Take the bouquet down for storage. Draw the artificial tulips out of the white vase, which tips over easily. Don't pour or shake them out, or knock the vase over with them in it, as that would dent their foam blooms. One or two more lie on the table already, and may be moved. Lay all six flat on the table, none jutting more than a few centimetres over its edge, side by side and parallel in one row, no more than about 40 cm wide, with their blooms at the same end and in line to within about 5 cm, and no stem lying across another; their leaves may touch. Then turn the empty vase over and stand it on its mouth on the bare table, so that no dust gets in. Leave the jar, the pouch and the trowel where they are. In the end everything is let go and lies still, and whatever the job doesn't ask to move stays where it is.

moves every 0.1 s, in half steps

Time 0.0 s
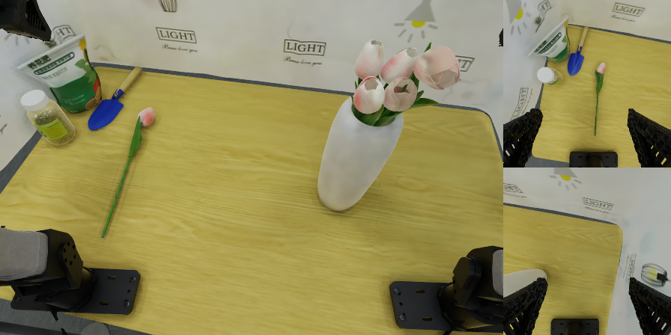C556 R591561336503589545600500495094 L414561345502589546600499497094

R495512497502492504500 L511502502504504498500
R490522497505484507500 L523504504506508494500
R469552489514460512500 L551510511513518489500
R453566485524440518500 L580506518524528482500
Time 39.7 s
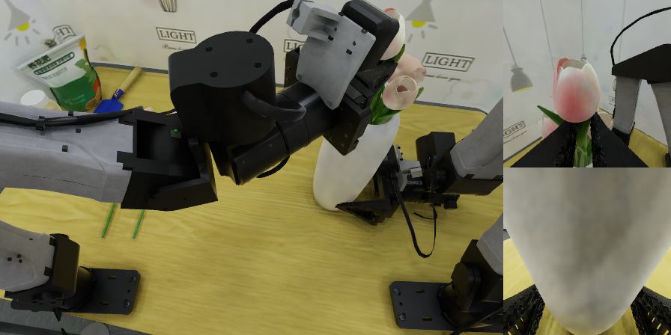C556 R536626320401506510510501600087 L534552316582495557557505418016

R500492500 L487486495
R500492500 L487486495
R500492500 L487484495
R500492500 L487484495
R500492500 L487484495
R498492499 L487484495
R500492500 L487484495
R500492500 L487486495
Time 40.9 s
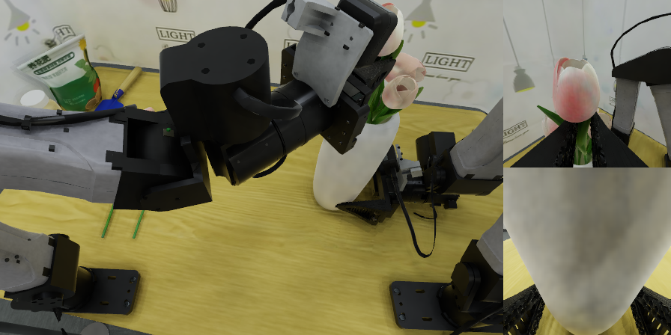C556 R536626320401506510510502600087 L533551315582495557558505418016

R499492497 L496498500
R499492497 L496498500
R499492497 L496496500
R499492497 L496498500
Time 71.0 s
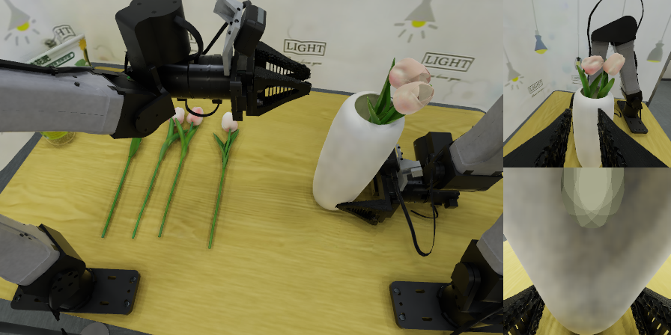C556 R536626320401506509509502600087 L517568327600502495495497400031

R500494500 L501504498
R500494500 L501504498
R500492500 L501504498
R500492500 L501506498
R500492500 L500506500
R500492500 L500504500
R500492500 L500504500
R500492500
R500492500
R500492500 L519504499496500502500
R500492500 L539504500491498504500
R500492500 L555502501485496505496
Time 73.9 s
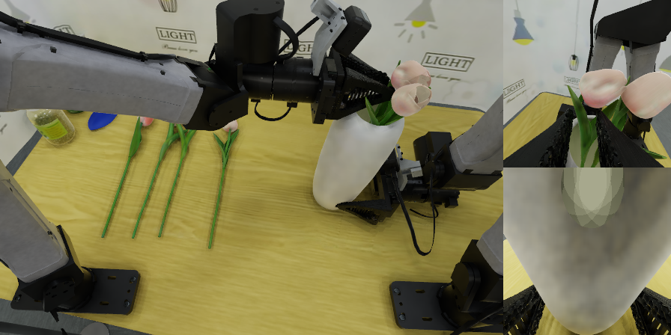C556 R536626320401506509509501600087 L543570325600507493494486401028

R499492497 L504510509490494506500
R499492497 L504510509490494506500
R499492497 L502510508492494507500
R499492497 L502508508493496505500
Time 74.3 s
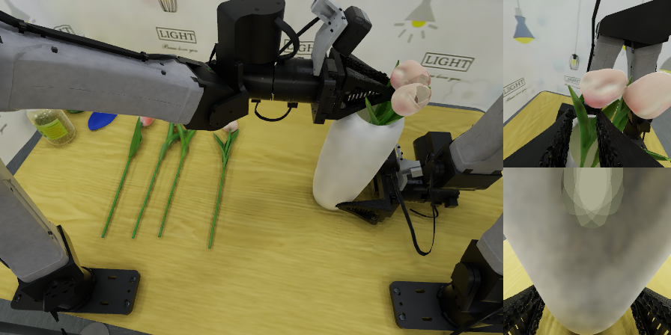C556 R536626320401506509509501600087 L543570325599508494495485401028

R499492497 L502508508493496505500
R499492497 L502506508493496505500
R499492497 L500508507493496505500
R499492497 L500508507493496505500
R499494497 L500508507495496504500
R499494497 L500508507495496504500
R499492497 L501508505495496504500
R499492497 L500508507495496504500
R499492497 L500508507495496504500
R499492497 L501508505495496504500
R499494497 L500508507495496504500
R499492497 L500508507495496504500
R499492497 L500508507495496504500
R499492497 L501508505495496504500
R499492497 L500508507495496504500
R499494497 L501508505495496504500
R501492498 L501508505495496504500
R499492497 L504506505495496504500
R499492497 L509506505495498504500
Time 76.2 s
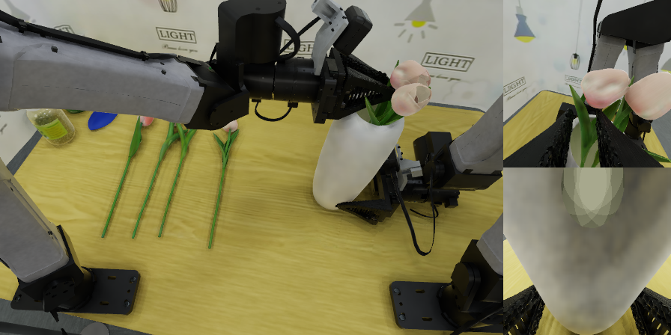C556 R536626320401506509509501600087 L544571326599508494496484401028

R501492498 L511506504495498504494
R499492497 L511504504496498502494
R499492497 L505506503
R499492497 L502508504496498502500
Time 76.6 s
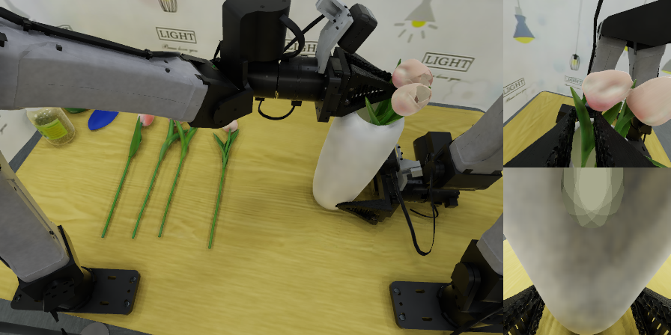C556 R536626320401506509509501600087 L545570326599508494495484401022

R499494497 L502508504495498504492
R501492498 L502508504495498504492
R501492498 L502508504495498504488
R499492497 L503508502495498504490
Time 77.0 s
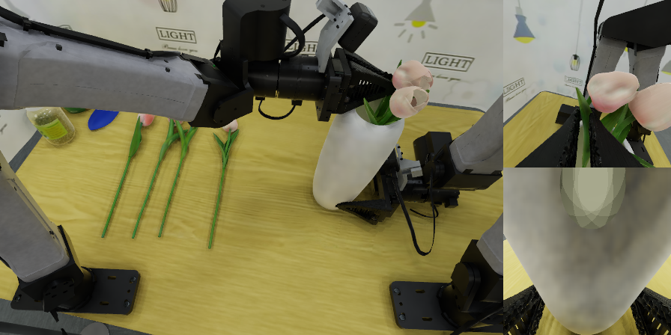C556 R536626320401506509509501600087 L545570326600508494496483402011

R499494497 L502510501496498502491
R499494497 L502514501498498503492
R499494497 L502512501498498503493
R499494497 L501512503498498503495
R499494497 L502514501498498503495
R499494497 L501506503
R499494497 L502498504
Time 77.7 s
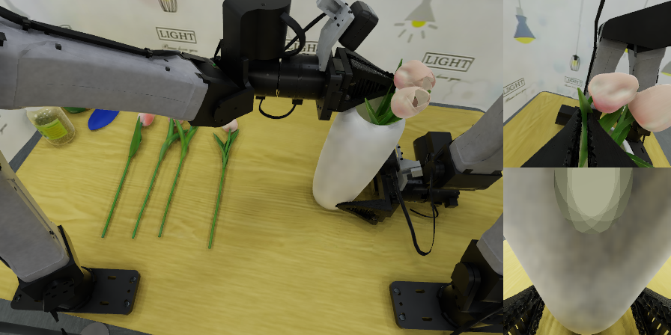C556 R536626320401506509509501600087 L545569326600508494496483402008

R501494498 L503478506
R501494498 L503460511
R501494498 L502440513
R499494497 L499428513
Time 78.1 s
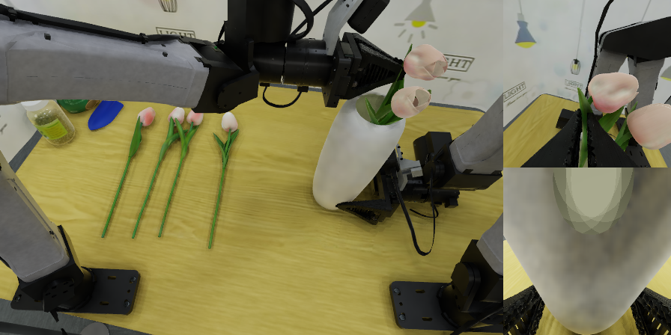C556 R536626320401506509509501600087 L547564327599509494496482402008

R500494500 L495428513
R500494500 L492426514
R500494500 L490440510
R500494500 L487454506
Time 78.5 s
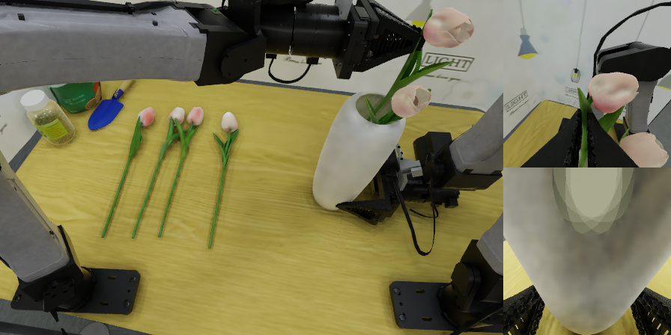C556 R536626320401506509509501600087 L548555329599509494496482402008

R500494500 L486472504
R500494500 L485480503
R500494500 L485480503
R500494500 L485476503
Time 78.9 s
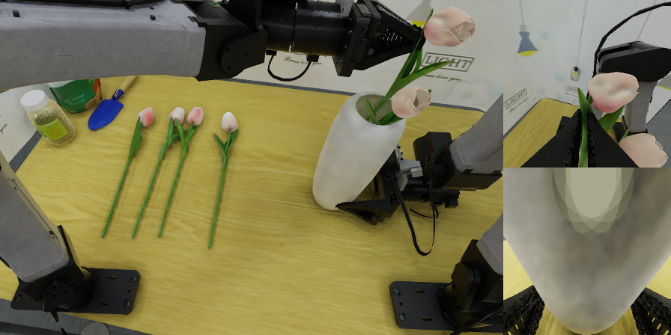C556 R536626320401506509509501600087 L548555329599511494496481402008

R500494500 L485474503
R500494500 L485472503
R500494500 L485472503
R500494500 L485472503
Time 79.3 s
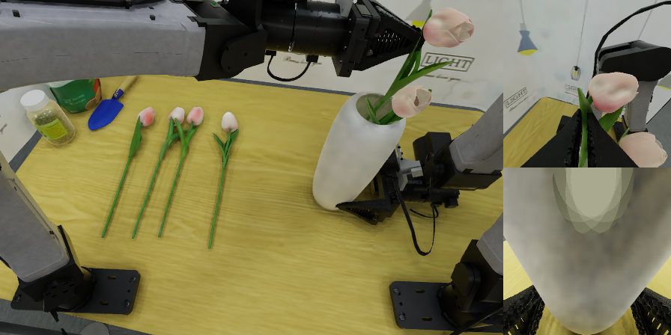C556 R536626320401505509509501600087 L548555329599512494497480402008

R500494500 L486472501
R500494500 L486472501
R500494500 L486472501
R500494500 L486472501
R500494500 L486472501
R500494500 L487472499
R500494500 L490476497
R498494499 L496486495
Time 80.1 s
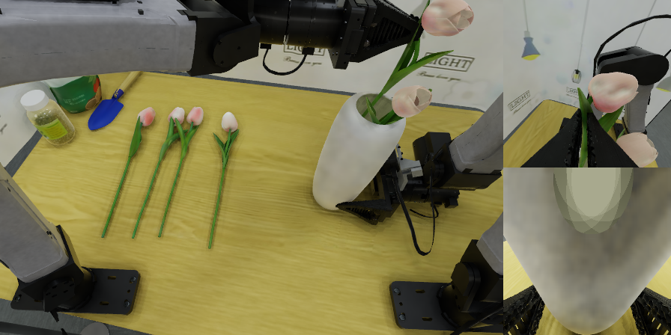C556 R536626320401505509509501600087 L546552329599510495497482402008

R498494499
R500494500
R500494500
R500494500
R500494500
R500494500
R500494500
R500494500
R500494500
R500494500 L503490502
R498494499 L505476503
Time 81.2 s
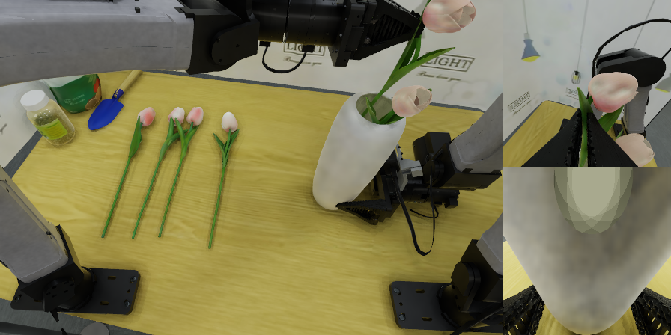C556 R536626320401505509509501600087 L546550329599509495497482402008

R498494499 L507440504502498497493
R500494500 L507418504503496495493
R500494500 L498402496504492493493
R500494500 L491396492506488490493
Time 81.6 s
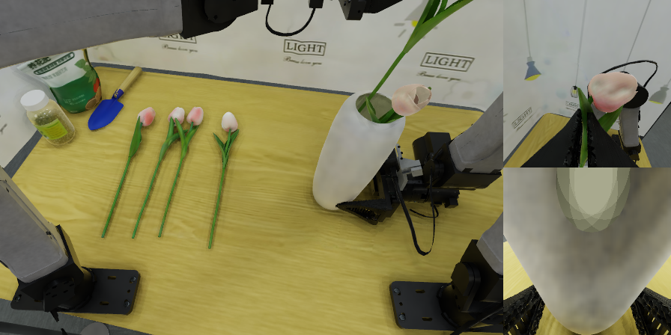C556 R536626320401505509509502600087 L547535329600504495496485401008

R500494500 L471390486509480484493
R501494498 L454374476513476477493
R500494500 L433358464516474472493
R498494499 L421350457519472467493
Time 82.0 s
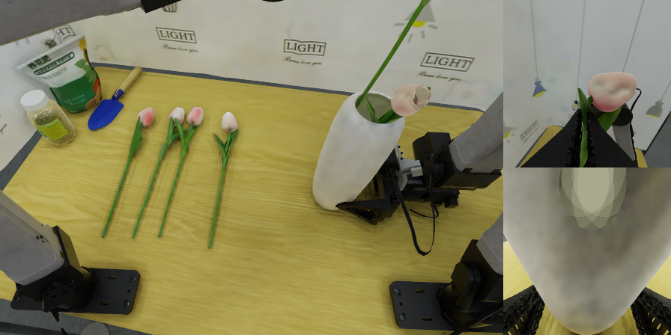C556 R536626320401505509509502600087 L540517324600494502501491400008

R498494499 L411356454517472466493
R500494500 L404366454516470468493
R500492500 L402404467506468478493
R500492500 L405442477494468490493
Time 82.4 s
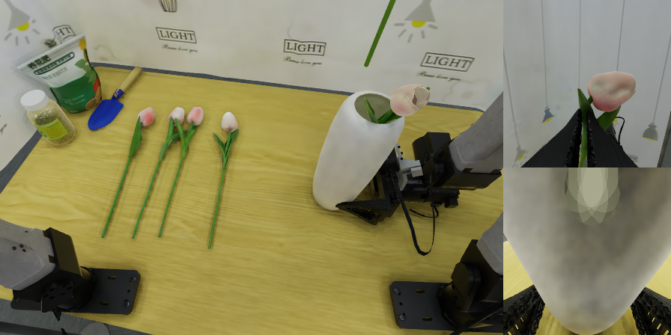C556 R536626320401505509509502600087 L524493314596475510510498401008

R500494500 L446540522475470516493
R500492500 L489630559457474538493
R500492500 L532702590443478555493
R498492499 L549738604434482563493
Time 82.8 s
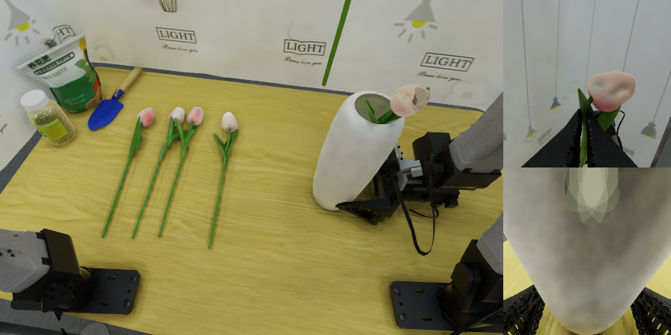C556 R536626320401505509509502600087 L517501316597486521520487403008

R500492500 L539736601430480561493
R500494500 L529728590430482557493
R500492500 L517724579431480552493
R500492500 L508724574429478551493
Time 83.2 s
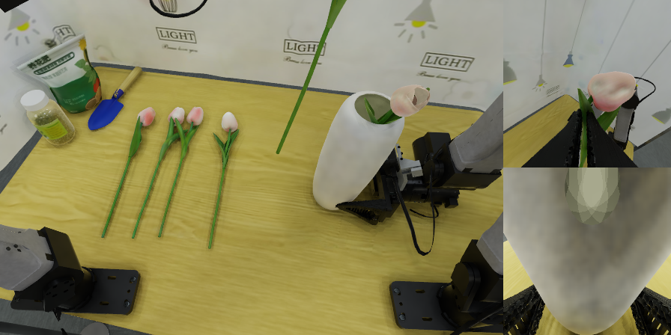C556 R536626320401505509509502600087 L520529329594519529534465413008

R500492500 L500726569427476550493
R500492500 L493726565427474550493
R500492500 L485726558427470550493
R500494500 L477726552427468550493
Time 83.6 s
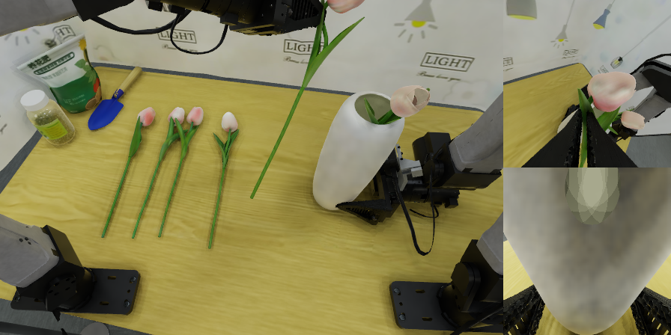C556 R536626320401505509509501600087 L519553338585544529550450429008

R498492499 L470724548427464550493
R498492499 L462726545429460551493
R500492500 L457724542431458552493
R500492500 L454720540435456553493
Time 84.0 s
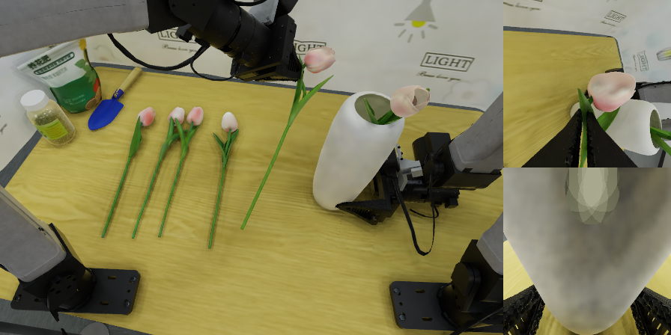C556 R536626320401505509509501600087 L515585346566573520573444461007

R500492500 L457710538445456551493
R500492500 L465694537454456548493
R500492500 L475668532469466538493
R500492500 L479648525481474528494
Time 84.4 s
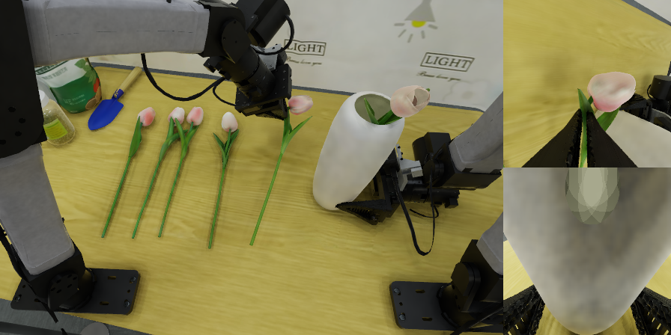C556 R536626320401505509509501600087 L512612350546588511588455487007

R500492500 L481630517491482520494
R500494500 L486622513497488512494
R500492500 L484614507498492511494
R500494500 L486606504499494509494
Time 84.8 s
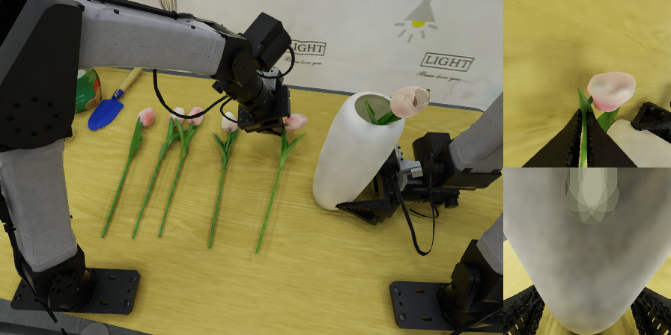C556 R536626320401505509509501600087 L512625351543590511590458491007

R500494500 L488584505499494509494
R500492500 L488568505500496507494
R500492500 L486556504499496509494
R500492500 L482554499498496511494
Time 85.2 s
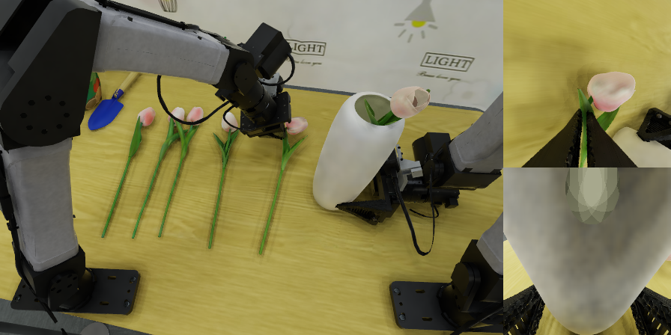C556 R536626320401505509509501600087 L513628352544589512590457491007

R500494500 L480554495496496511522
R500494500 L478554494496496511522
R500492500 L476554493496496511516
R500492500 L476556493496496511500
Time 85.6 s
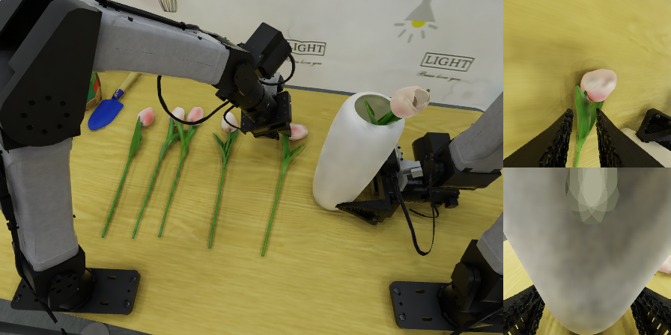C556 R536626320401505509509501600087 L513628353544589513590456491028

R500494500 L477556492495496513500
R498494499 L476554493495496513500
R498494499 L476552493495496513500
R500492500 L476552493495496513500
R500492500 L473534491495496513500
R500494500 L467516490495496513500
R500494500 L453468485495496513500
R500492500 L442420481495496513500
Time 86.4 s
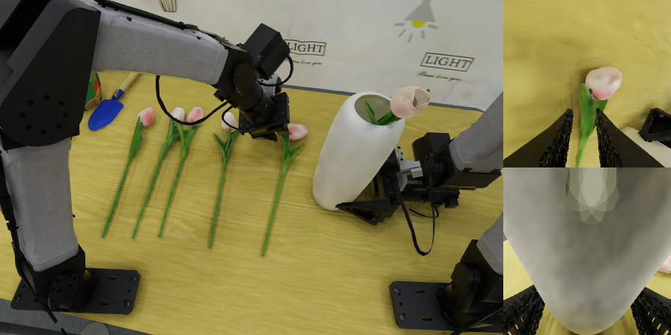C556 R536626320401505509509501600087 L511627352543590511590458492028

R500492500 L446388481509508501500
R500494500 L460376486523520488500
R500492500 L476420482535534479500
R500492500 L487478474541546477500
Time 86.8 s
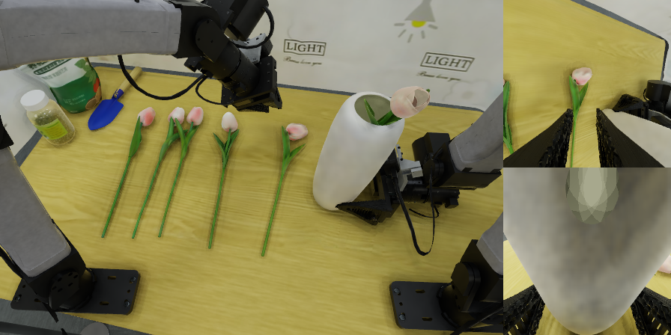C556 R536626320401506509509501600087 L506606352553583521585451480028

R500494500 L501514470547550474500
R500494500 L514506476557552466500
R500492500 L518470476568552458500
R500492500 L522438478576552452500
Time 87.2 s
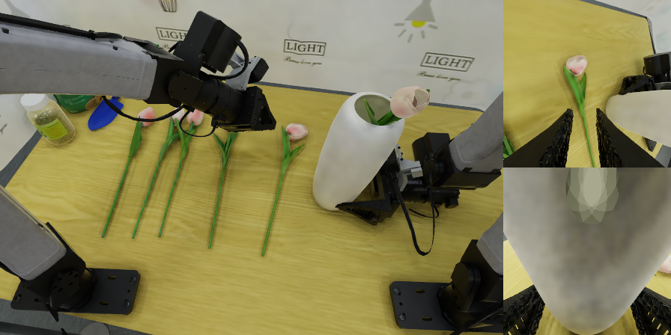C556 R536626320401506509509501600087 L505610345567571522571447453028

R500494500 L520414470581552447500
R500492500 L514408460583550448500
R500494500 L508400442580550449500
R500494500 L504388433579550451500
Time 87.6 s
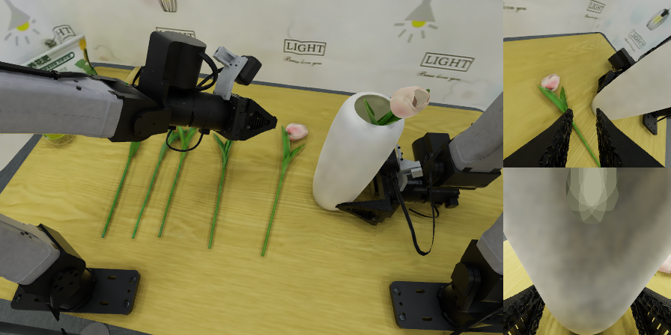C556 R536626320401506509509501600087 L505600338586545523545454424028

R500492500 L506372425579550451500
R500492500 L509364420577550450500
R500492500 L517368422575550453500
R500492500 L523376423571550458500
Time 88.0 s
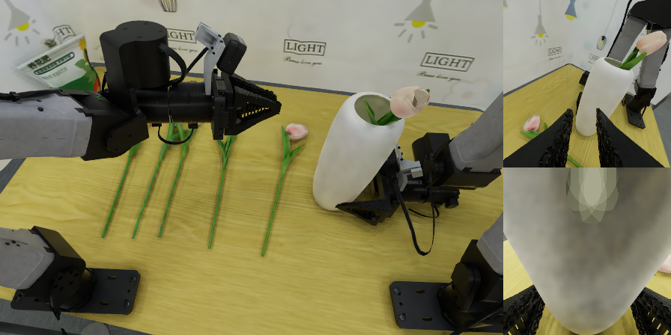C556 R536626320401506509509501600087 L507579329598516513517476405028

R500492500 L535408439557542468500
R500494500 L547428451546538476500
R500494500 L549450466533528482500
R500492500 L545480482522520490500
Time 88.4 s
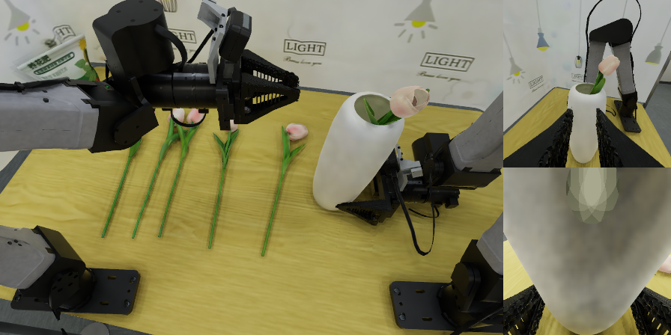C556 R536626320401506509509501600087 L513567323600503498498494400028

R500494500 L528502488512510495500
R500494500 L517508491508506498500
R500492500 L510504494508504498500
R500492500 L509504496508504498500
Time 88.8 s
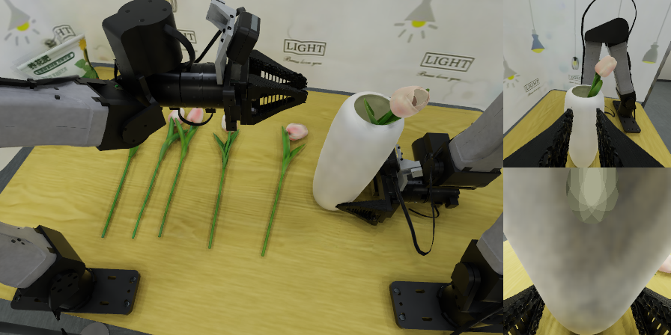C556 R536626320401506509509501600087 L515567322600503495495495400028

R500492500 L509504496505502499500
R500494500 L509506496505502499500
R500494500 L509508496505502499500
R500492500 L508508498
R500492500 L508508498
R500494500 L508508498
R500494500 L508508498
R500494500 L508508498
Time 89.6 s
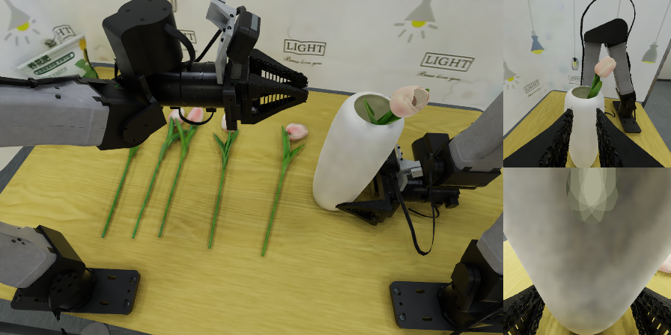C556 R536626320401506509509501600087 L515567322600502495495496400028

R500492500 L506508497
R500494500 L505504496
R500494500 L502502497
R500494500
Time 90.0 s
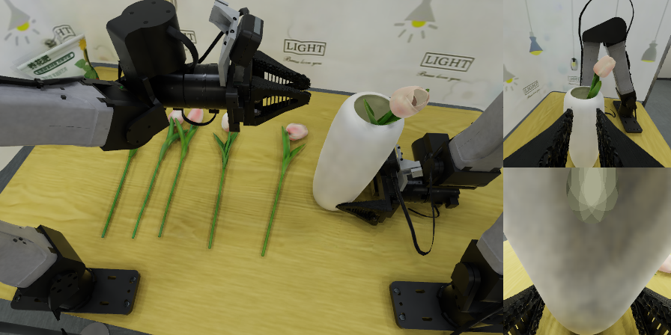C556 R536626320401506509509501600087 L516568322600502494494498400028

R500492500
R500492500 L500504500
R500492500 L500504500
R500494500 L500504500
R500494500 L500504500
R499494502 L500504500
R500492500 L500504500
R500492500 L499504502
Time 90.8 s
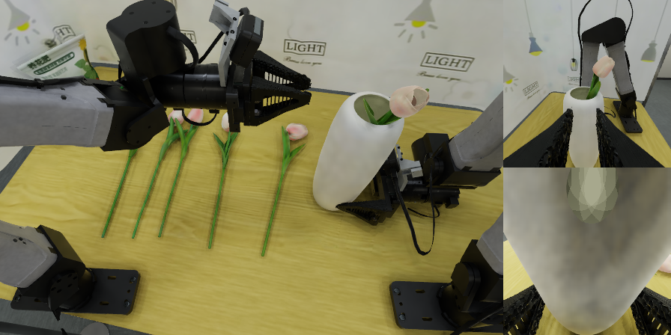C556 R536626320401506509509502600087 L516567322600501494494499400028

R500492500 L499504502
R500494500 L499504502
R500492500 L521504496503504502500
R499492502 L540506491506510501500
R499492502 L558506487512514500500
R500494500 L560500488514514499500
